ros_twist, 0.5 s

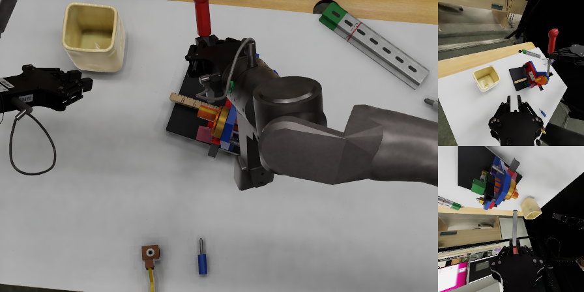R 458 41 243, 57 38 -73, -37 91 19, 10. L 408 216 181, 42 -62 -66, -48 -77 42, 18. Camera 149 -7 1087, 20 2 -98, 10 -99 0

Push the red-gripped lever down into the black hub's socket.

right_twist: {linear: {x: -0.089, y: 0.094, z: -0.019}, angular: {x: 0.32, y: 0.12, z: -0.09}}
right_gripper: {position: 0.000}
left_twist: {linear: {x: -0.016, y: 0.025, z: -0.008}, angular: {x: 0.09, y: 0.02, z: -0.03}}
left_gripper: {position: 0.019}
